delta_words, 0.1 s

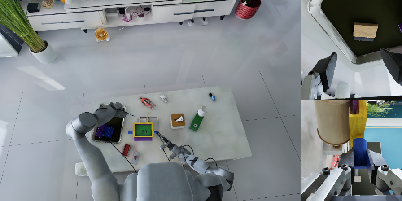R 36 1376 342, -71 -1 70, 0 -100 -2, 18. L -329 1323 512, -30 89 33, -50 15 -85, 61. Camera 1474, -1 91 42, 100 1 0

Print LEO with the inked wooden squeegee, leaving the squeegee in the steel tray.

R close 18 L left 15 down 29 away 5 cw 1 tipleft 6 open 5
